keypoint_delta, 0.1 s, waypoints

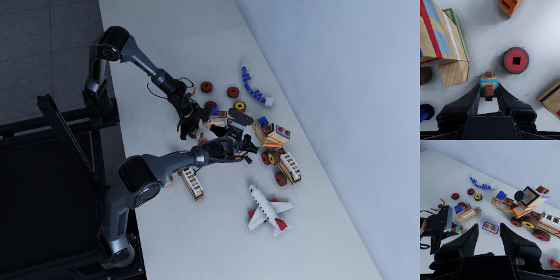R 95 945 659, 26 67 69, 87 14 -47, 45. L -60 1104 780, 24 97 -6, -24 0 -97, 31. Camera 1129, 0 83 56, 100 0 0

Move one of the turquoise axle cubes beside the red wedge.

R502500501493500501501501497 L500499498507499509503499487
